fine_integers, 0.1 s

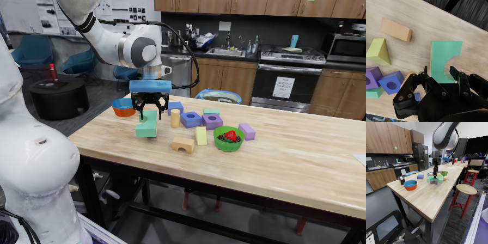R 456 34 83, -2 1 -100, -52 86 2, 66. Camera -141 -401 478, 78 38 -49, 45 -89 2
45613,3401,8317,8378,-30110,-219,6634

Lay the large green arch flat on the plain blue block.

45811,3370,6318,8426,-30297,-9,6616
